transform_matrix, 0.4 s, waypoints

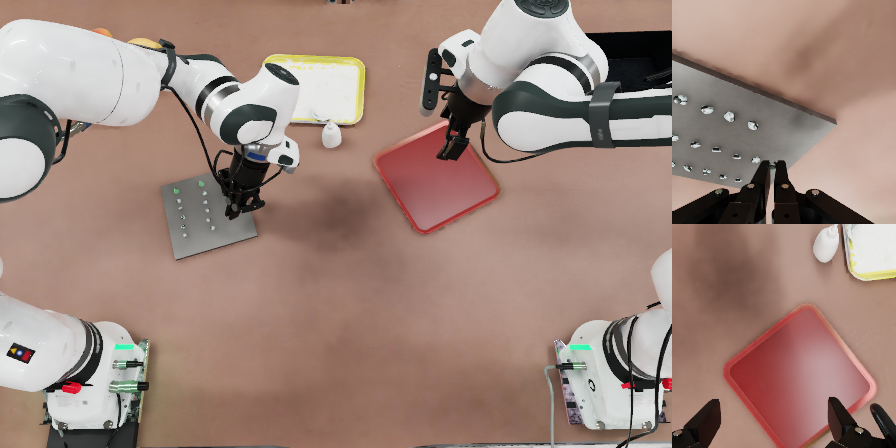R 390 -184 234, 3 16 -99, 99 -16 0, 90. L 304 262 61, -42 40 -82, -70 -72 0, 8. Camera -93 15 1045, 35 1 -94, 0 -100 -1
right matrix: 0.154 0.988 0.028 0.390 0.974 -0.157 0.162 -0.184 0.165 0.003 -0.986 0.234; gripper: 0.090
left matrix: 0.584 -0.697 -0.416 0.304 -0.569 -0.717 0.403 0.262 -0.579 0.001 -0.815 0.061; gripper: 0.008

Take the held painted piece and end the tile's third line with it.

right matrix: 0.156 0.987 0.028 0.390 0.974 -0.158 0.163 -0.185 0.165 0.002 -0.986 0.234; gripper: 0.089
left matrix: 0.583 -0.698 -0.416 0.303 -0.572 -0.716 0.400 0.262 -0.577 0.005 -0.817 0.039; gripper: 0.000
